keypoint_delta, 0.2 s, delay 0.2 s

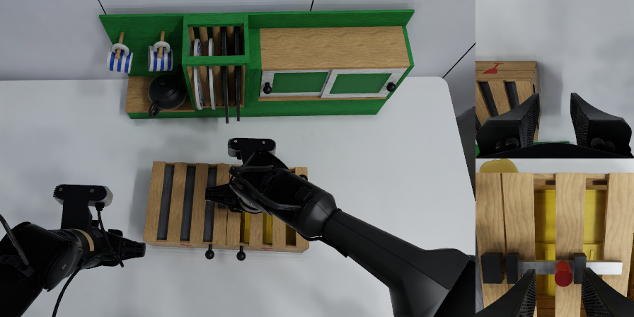R 26 678 168, -1 99 15, 100 1 -3, 33. L -224 638 80, 1 98 18, -100 0 4, 33. Camera 799, 0 94 35, 100 0 0

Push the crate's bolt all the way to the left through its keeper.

R482511502496499502505500501 L500500500496500500504500500
